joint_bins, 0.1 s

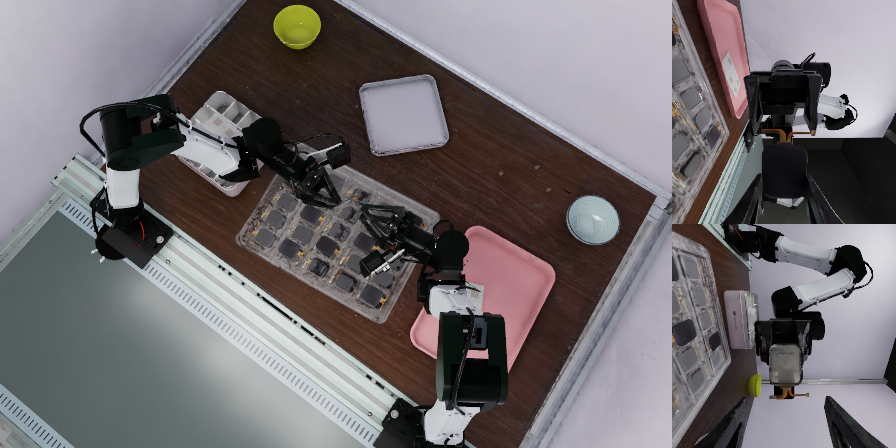R joints 33 111 45 67 -62 -89, 273 -45 169, -10 100 1, -1 -1 100, 61. L joints -38 111 46 67 56 -90, 257 19 169, -8 -100 1, -1 1 100, 33. Camera -17 -179 1175, 23 16 -96, 58 -81 0

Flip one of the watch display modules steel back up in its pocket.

130 129 130 127 130 128 147 128 128 128 128 128 128 62
